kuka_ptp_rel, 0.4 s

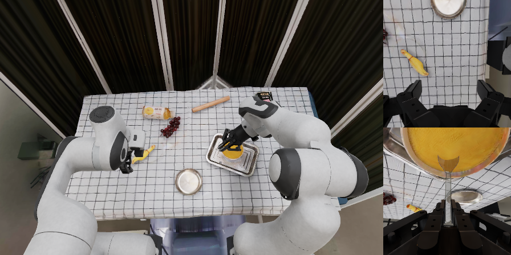R joints -24 18 21 -129 40 115 -10, 448 -137 115, -29 69 -67, -92 -40 -2, 8. L joints -1 -40 1 -155 0 112 45, 323 246 287, -4 -1 -100, -100 1 4, 85. Camera 3 -6 1152, 47 2 -88, 0 -100 -2

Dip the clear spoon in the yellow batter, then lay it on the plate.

R: PTP_REL {A1 5.15, A2 -13.95, A3 4.05, A4 -8.49, A5 0.55, A6 6.27, A7 8.65}
R: GRIP(0.1)
